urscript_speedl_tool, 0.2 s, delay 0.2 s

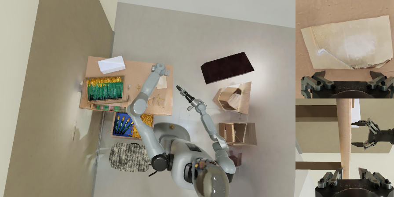R 277 1319 228, -72 0 70, 0 -100 0, 37. L 63 1316 307, -9 100 2, -8 1 -100, 101. Camera 1321, 0 100 9, 100 0 0

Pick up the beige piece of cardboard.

speedl(in_tool([0.000, 0.000, 0.000, 0.00, 0.00, 0.00]), a=5) # right
rq_move(164) # right
speedl(in_tool([-0.004, -0.004, -0.002, 0.00, 0.00, 0.00]), a=5) # left
rq_move(0) # left
